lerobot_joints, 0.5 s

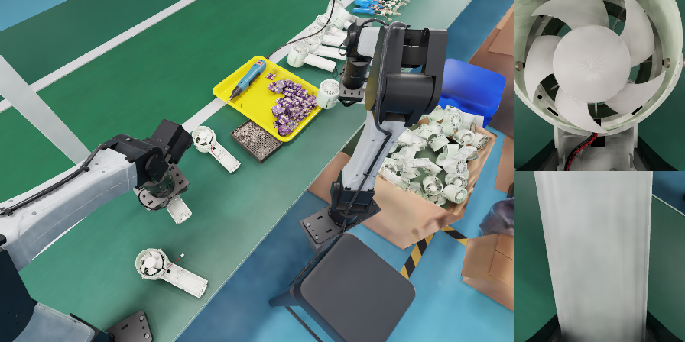R joints -35 99 68 -44 7 94, 285 -536 69, 13 -24 -96, -75 61 -25, 39. L joints -53 100 72 -55 -13 -62, 234 61 85, 26 3 -97, 17 -98 1, 39. Camera -125 6 698, 44 -24 -87, -48 -88 -1
{"right_j1.pos": -34.9, "right_j2.pos": 99.4, "right_j3.pos": 68.0, "right_j4.pos": -44.3, "right_j5.pos": 7.5, "right_j6.pos": 93.6, "right_grip.pos": 40, "left_j1.pos": -52.8, "left_j2.pos": 99.5, "left_j3.pos": 72.5, "left_j4.pos": -55.5, "left_j5.pos": -12.9, "left_j6.pos": -62.3, "left_grip.pos": 40}

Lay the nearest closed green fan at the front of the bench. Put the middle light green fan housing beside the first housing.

{"right_j1.pos": -14.6, "right_j2.pos": 70.8, "right_j3.pos": 43.7, "right_j4.pos": -45.1, "right_j5.pos": 3.1, "right_j6.pos": 84.0, "right_grip.pos": 0, "left_j1.pos": -52.5, "left_j2.pos": 119.8, "left_j3.pos": 99.5, "left_j4.pos": -63.0, "left_j5.pos": -13.9, "left_j6.pos": -68.9, "left_grip.pos": 0}
